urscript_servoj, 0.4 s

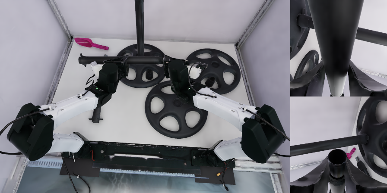R joints 41 86 55 10 39 99, 397 -68 232, 96 0 -27, -27 -9 -96, 24. L joints -31 78 41 21 -28 -101, 392 129 220, 97 -3 -24, 24 7 97, 37. Camera -107 9 825, 46 2 -89, 6 -100 0
servoj([0.7096, 1.5008, 0.9595, 0.1662, 0.6729, 1.7318]) # right
rq_move(185) # right
servoj([-0.5448, 1.3614, 0.7102, 0.3695, -0.4869, -1.7713]) # left
rq_move(150) # left

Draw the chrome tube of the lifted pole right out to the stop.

servoj([0.6494, 1.4392, 0.9102, 0.1586, 0.6268, 1.7064]) # right
rq_move(255) # right
servoj([-0.5268, 1.3503, 0.7010, 0.3696, -0.4724, -1.7667]) # left
rq_move(255) # left
